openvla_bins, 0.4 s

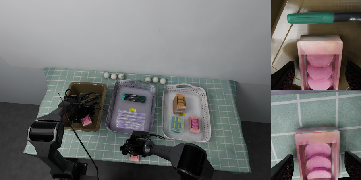R -2 332 913, -1 49 87, 99 10 -4, 70. L -293 162 998, -2 49 87, 89 -39 24, 71. Camera 980, 2 -49 -87

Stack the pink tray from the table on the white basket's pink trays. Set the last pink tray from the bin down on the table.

128 128 128 128 129 127 98 128 129 128 127 128 128 97
